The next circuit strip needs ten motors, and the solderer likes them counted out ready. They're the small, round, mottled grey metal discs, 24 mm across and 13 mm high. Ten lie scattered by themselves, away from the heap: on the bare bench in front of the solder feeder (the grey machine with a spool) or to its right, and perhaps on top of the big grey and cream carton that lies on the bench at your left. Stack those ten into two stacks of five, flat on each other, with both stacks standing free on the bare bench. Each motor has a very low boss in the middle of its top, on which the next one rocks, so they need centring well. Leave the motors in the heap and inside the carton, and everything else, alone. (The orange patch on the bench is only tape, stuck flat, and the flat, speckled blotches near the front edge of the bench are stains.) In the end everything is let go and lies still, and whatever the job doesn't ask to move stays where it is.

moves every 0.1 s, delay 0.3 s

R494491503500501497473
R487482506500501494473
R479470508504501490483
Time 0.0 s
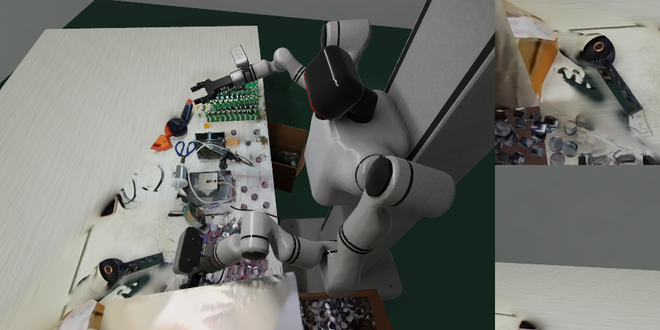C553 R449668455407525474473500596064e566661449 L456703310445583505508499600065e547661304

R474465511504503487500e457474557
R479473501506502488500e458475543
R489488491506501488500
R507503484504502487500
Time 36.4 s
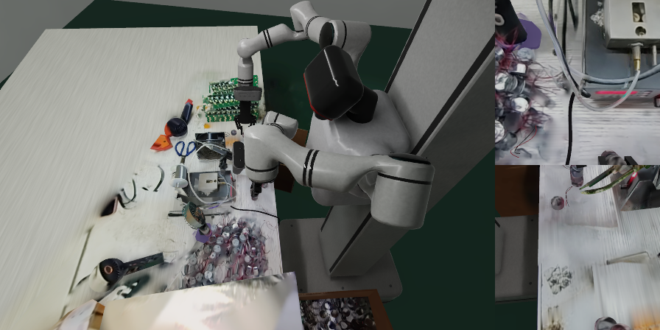C553 R496717456500594465400500502023e545622490 L503718386483598500497500600023e505614341

R504500502 L502502502500503500490
R503500502 L502501502
hold
hold
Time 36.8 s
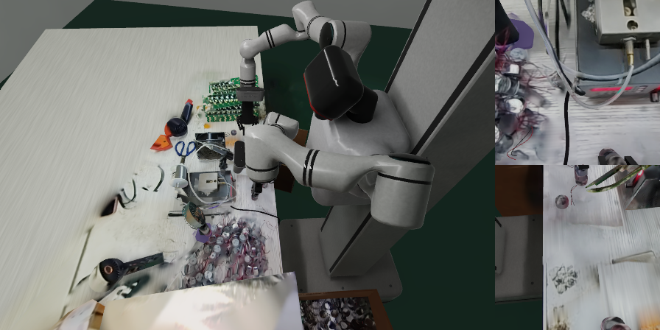C553 R498718456500594465400500502023e546622490 L504719387483599500501500600023e506615341

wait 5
R500500497
R500500495
R500500495
R501501496 L500501500
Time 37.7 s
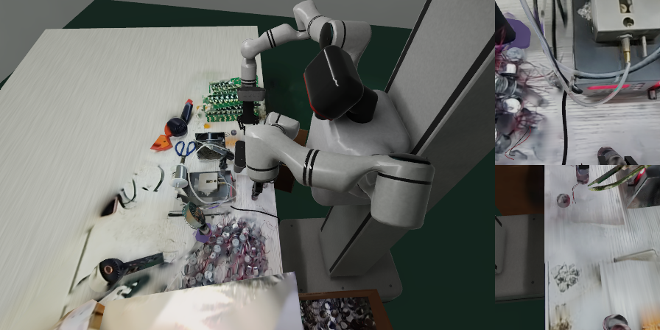C553 R498718456499594465400500502023e547621491 L504719387483599500501500600023e506615341

R501501496
R501501495 L500501500
R501502496
R501503498 L500501500
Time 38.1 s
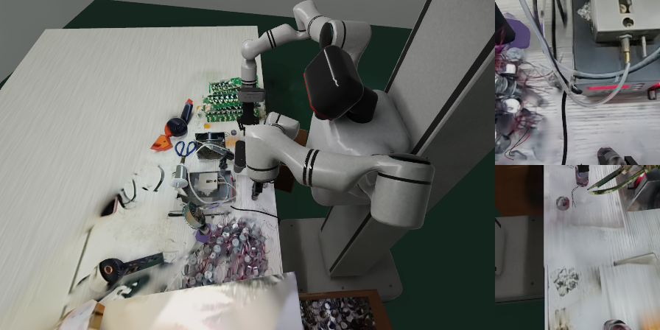C553 R498718455499594466400500502023e547622491 L504719387483598500501500600023e506615341

R501502499
hold
hold
hold
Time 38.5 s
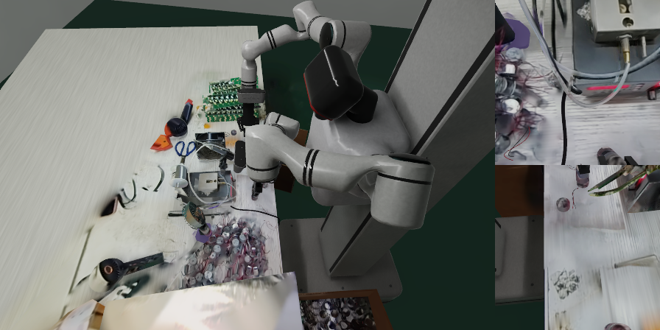C553 R498718454499594466400500502023e547622491 L504719387483598500501500600023e506615341

R501501499500500500515 L500501500500500500515
R500501499500500500515 L500501500500500500515
R500501499500500500513 L500500500500500500512
R500500500
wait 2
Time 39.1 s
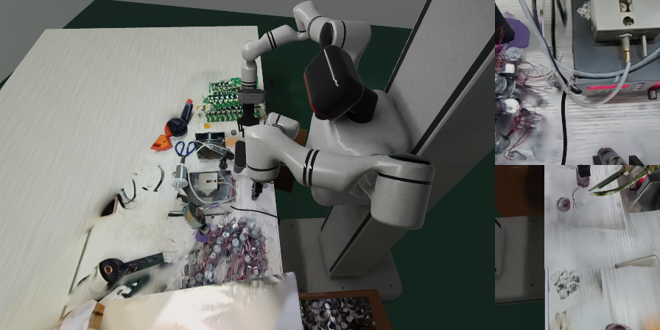C553 R498719454499594466400500502036e547622491 L504719387483599500501500600036e506615341

hold
R500497500 L499491500
R500494500 L500483500
R500490501 L500482508500503501500
R500488501 L500486515500505501500
R498489505 L501493518500511500500
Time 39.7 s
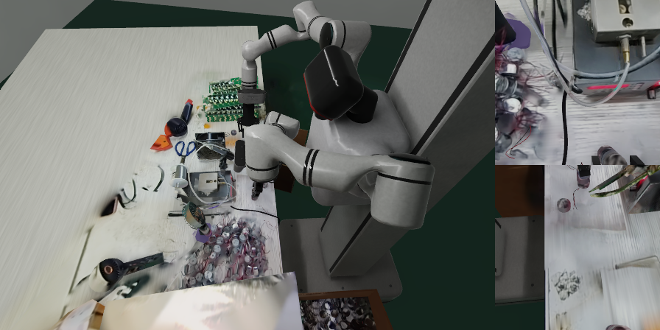C553 R498717453499594466400500502037e547621491 L504715388483598500502500600037e506613342

R497491507 L503498516500516500500
R494496511501500500500 L504500514500517500500
R492501513503499500500 L504500513500517499500
R491503513505500500500 L504501512501517499500
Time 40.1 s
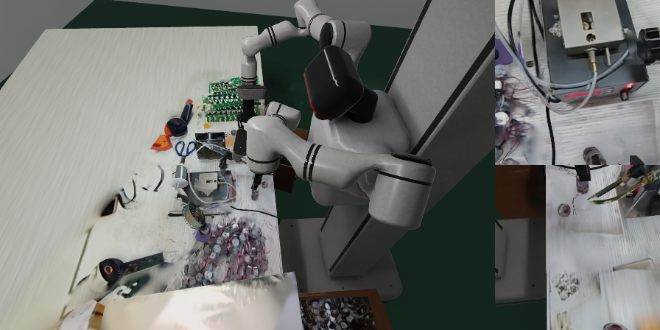C553 R497713455499594466400500502037e546619491 L504713394482598503521501598037e506611344

R491505512505500499500 L504501512501517500500
R491506512506499499500 L505504509500517500500
R490506511507499500500 L506505507500517500500
R490506510507500500500 L508506504500517500500
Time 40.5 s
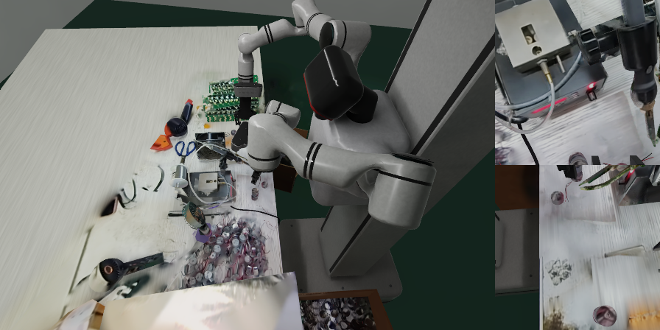C553 R494714460500596471400500502037e544618491 L506713398484598508543500590037e507611345

R489506510508500500500 L509508501500517500500
R489506509508499500500 L508508499500518500500
R488507509507499501500 L508508499500518499500
R489507510507499500500 L507507498500517499500
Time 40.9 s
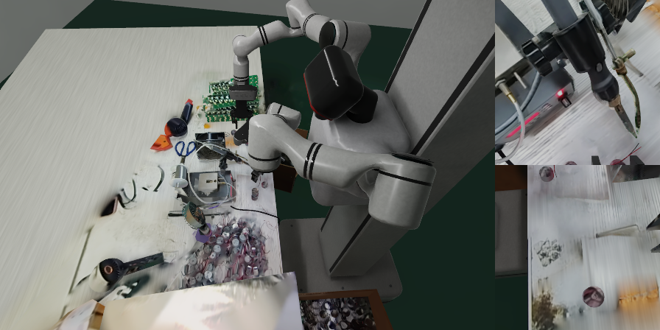C553 R490717465500598482400501503037e539619489 L508715400486598511565500576037e507612345

R490507510507499500500 L507508497500516500500
R490506508506500500500 L508508497500515500500
R492506507505500500500 L506507498500514500500
R493505505504499500500 L505506498500511500500
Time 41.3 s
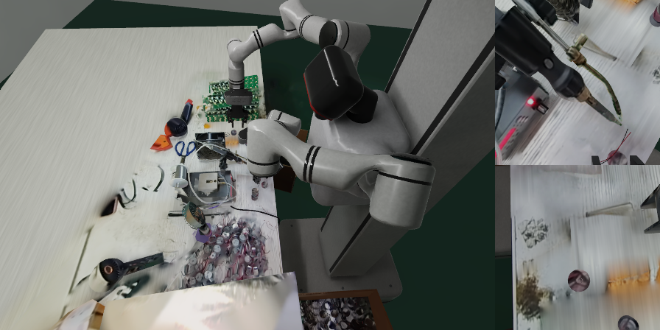C553 R486720470500600494400500502037e534620487 L512719399490598515585500553037e506614343

R496505503 L504506498500507499500e500510493
R497504502 L503505499500505499500e500511493
R498504502 L504505499500503500500
R498503501 L504505499500503500500
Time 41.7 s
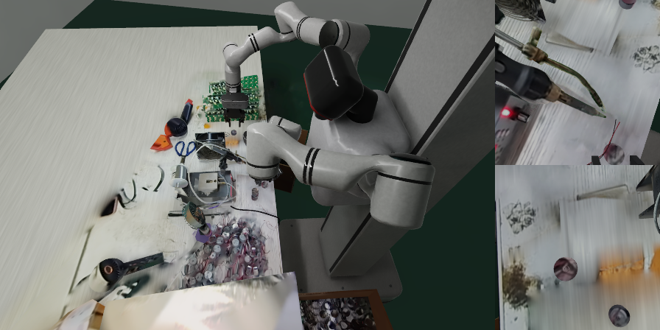C553 R483722472500600498400500502037e531621486 L513722398493598516592501540037e506615342

R498503500501500500500 L504505499500503500500
R498504501 L503504499500503500500
R498503500 L503504499500504500500
L502503499e500507495
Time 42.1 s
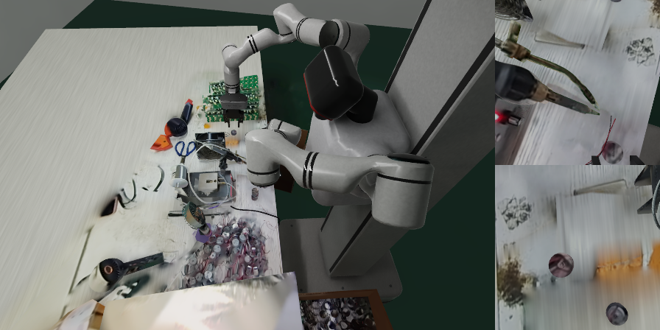C553 R483723473500600499400500502037e530622485 L514723398493598516593501536037e506618340

Le500506496
hold
hold
hold
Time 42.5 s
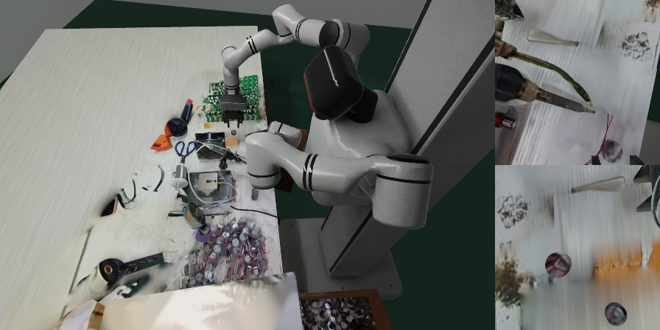C553 R482724474500600499400500502037e530622484 L515725398494598516595501533037e506619340

R501504496 L500503503
R501506493 L499505505
R501507491 L500506506
R500505493 L501505505
R500504494 L501503504
